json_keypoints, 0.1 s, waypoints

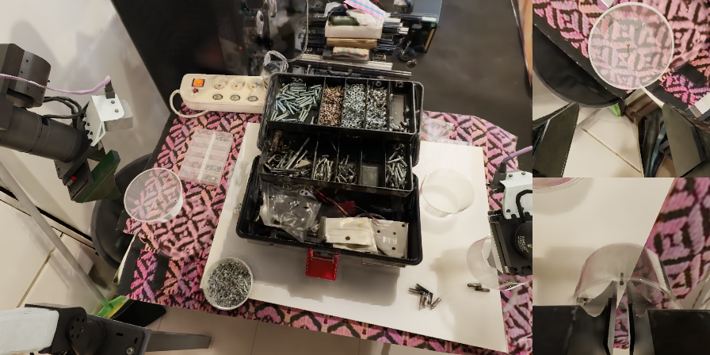R 280 -390 44, 31 12 -94, 34 -94 -1, 10. L 274 305 174, 27 -32 -91, -75 -66 1, 86. Camera 80 -86 646, 43 19 -88, 21 -97 -11
{"right": {"points": [243.5, -403.8, 157.2, 275.4, -375.5, 44.0, 285.4, -403.8, 43.8]}, "left": {"points": [241.4, 343.3, 282.7, 234.5, 269.3, 174.5, 314.0, 340.0, 173.4]}}

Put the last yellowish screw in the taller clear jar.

{"right": {"points": [244.3, -404.3, 194.6, 276.5, -376.5, 81.5, 286.3, -404.0, 81.3]}, "left": {"points": [241.4, 343.6, 282.2, 235.2, 269.3, 174.1, 314.7, 340.6, 173.2]}}
